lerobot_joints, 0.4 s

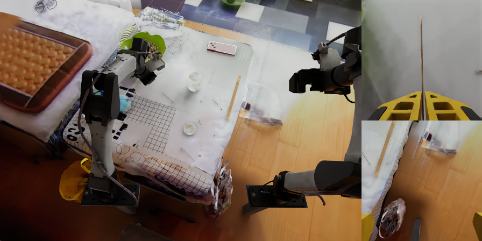R joints -14 78 99 -84 -6 -11, 274 -358 320, 46 1 -89, -1 -100 -1, 94. L joints -10 128 102 -40 6 40, 519 200 72, 40 -17 -90, -74 -64 -20, 1. Camera -159 45 849, 50 1 -87, 1 -100 0
{"right_j1.pos": -13.5, "right_j2.pos": 77.6, "right_j3.pos": 98.5, "right_j4.pos": -84.4, "right_j5.pos": -5.9, "right_j6.pos": -11.2, "right_grip.pos": 100, "left_j1.pos": -10.4, "left_j2.pos": 127.6, "left_j3.pos": 102.3, "left_j4.pos": -39.7, "left_j5.pos": 6.1, "left_j6.pos": 40.3, "left_grip.pos": 1}

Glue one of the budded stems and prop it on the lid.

{"right_j1.pos": -13.5, "right_j2.pos": 77.6, "right_j3.pos": 98.5, "right_j4.pos": -84.4, "right_j5.pos": -5.9, "right_j6.pos": -11.2, "right_grip.pos": 100, "left_j1.pos": -17.1, "left_j2.pos": 127.9, "left_j3.pos": 109.3, "left_j4.pos": -41.4, "left_j5.pos": -8.3, "left_j6.pos": 54.6, "left_grip.pos": 0}
